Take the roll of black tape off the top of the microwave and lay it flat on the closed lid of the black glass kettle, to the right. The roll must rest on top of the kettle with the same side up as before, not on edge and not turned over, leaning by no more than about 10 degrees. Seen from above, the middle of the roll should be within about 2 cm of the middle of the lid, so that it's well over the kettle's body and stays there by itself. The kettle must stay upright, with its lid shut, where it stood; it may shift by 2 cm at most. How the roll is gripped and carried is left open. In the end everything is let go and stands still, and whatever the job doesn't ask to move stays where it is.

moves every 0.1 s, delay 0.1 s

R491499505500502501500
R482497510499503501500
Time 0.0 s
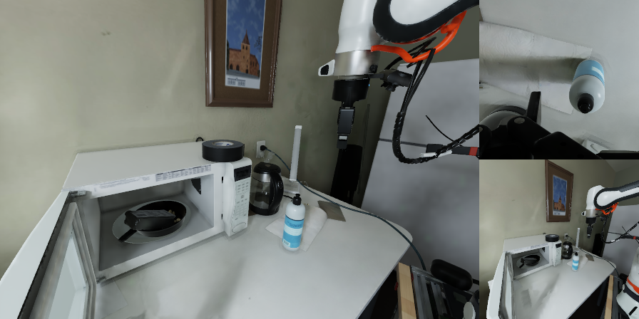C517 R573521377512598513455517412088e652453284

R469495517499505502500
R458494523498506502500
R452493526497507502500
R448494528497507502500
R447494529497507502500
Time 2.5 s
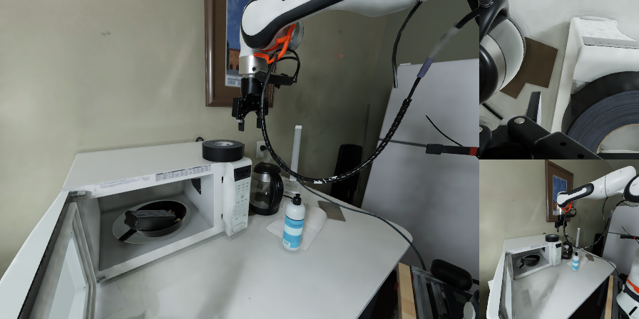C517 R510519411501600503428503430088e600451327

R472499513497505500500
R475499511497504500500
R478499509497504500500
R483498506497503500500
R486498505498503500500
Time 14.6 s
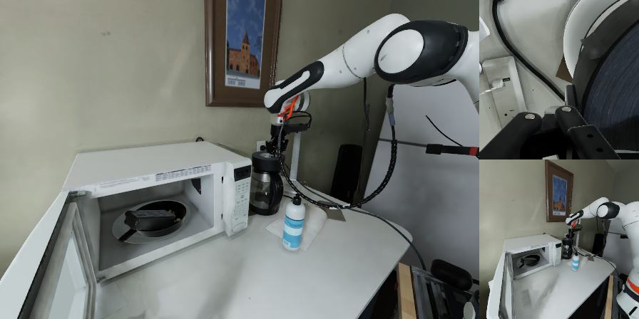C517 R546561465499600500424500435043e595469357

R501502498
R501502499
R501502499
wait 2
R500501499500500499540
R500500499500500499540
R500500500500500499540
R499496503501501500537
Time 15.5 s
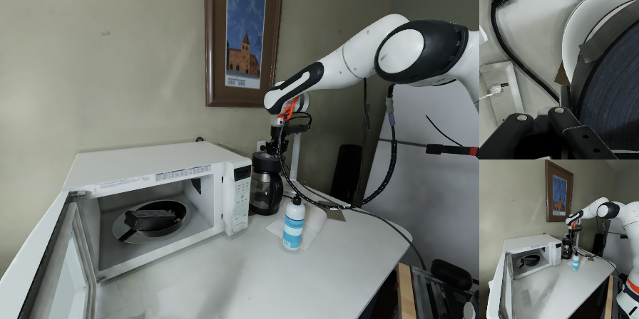C517 R547562464501600499424500435055e595469357

R499484506502501501529
R498475507502501501521
R499459506502501501512
R500447504
R501439502
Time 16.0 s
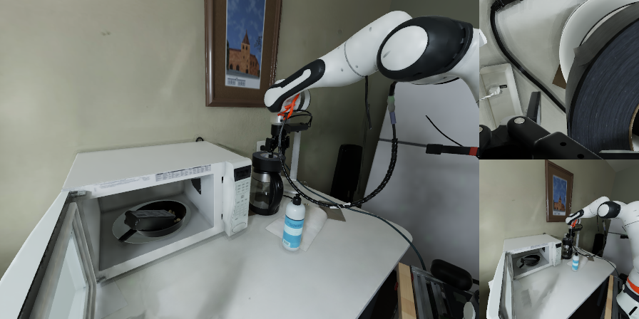C517 R547560463501600498424499435088e596468356

R502436501
R503441499
R503448498
R502465501
R500479504
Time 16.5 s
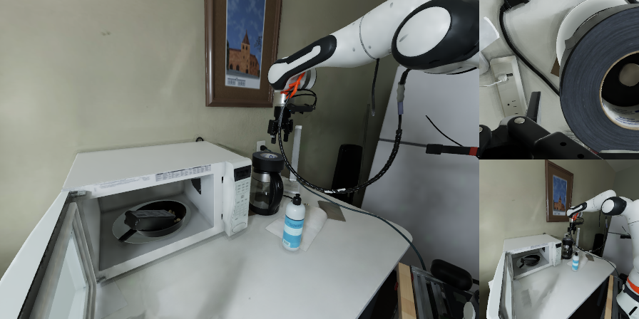C517 R548539460500600499425499434088e599464351

R499490506
R498494507
R498495508
R498495508
R498495508
R498496507
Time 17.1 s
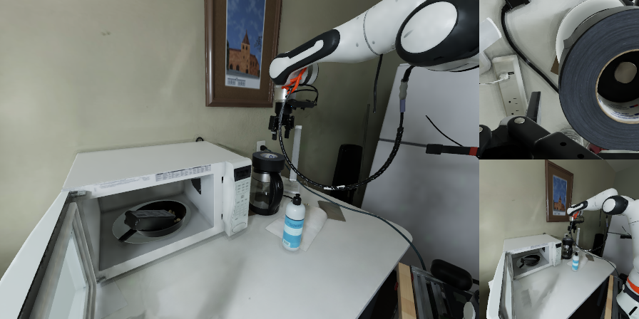C517 R548535460500600499425499434088e599463351

R499498505
R499501503
R499502502
hold
hold
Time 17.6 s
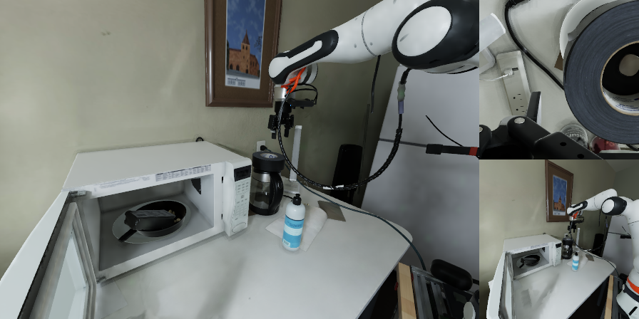C517 R548535462500600500424500435088e599464351

hold
R500498499
hold
hold
hold
hold
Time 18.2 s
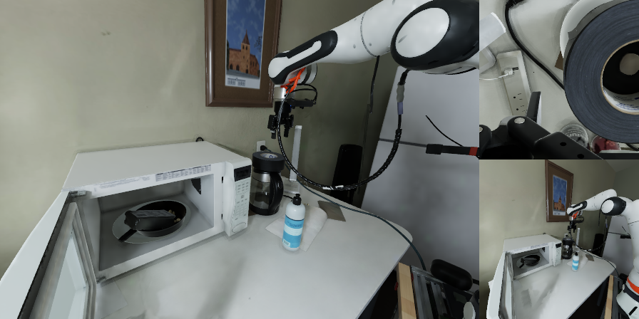C517 R548535462500600500424500435088e598464352

hold
hold
hold
hold
hold
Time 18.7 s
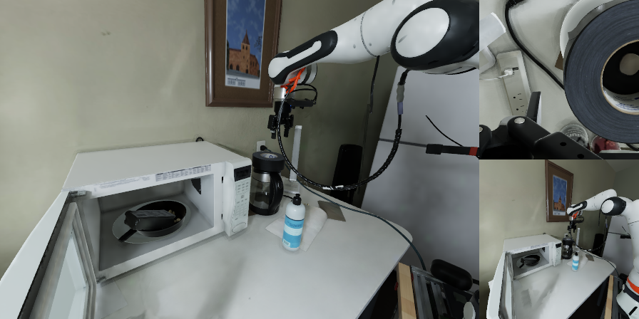C517 R548535462500600500424500435088e598464352

hold
hold
hold
hold
hold
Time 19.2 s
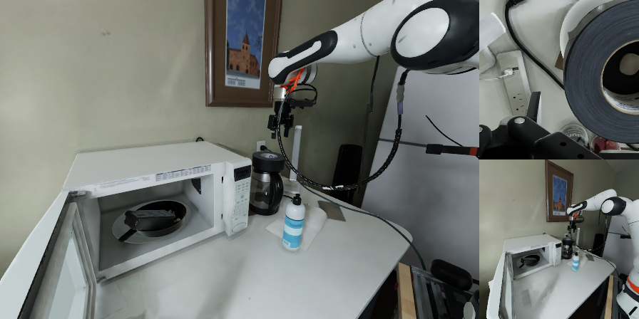C517 R548535462500600500424500435088e598464352

done
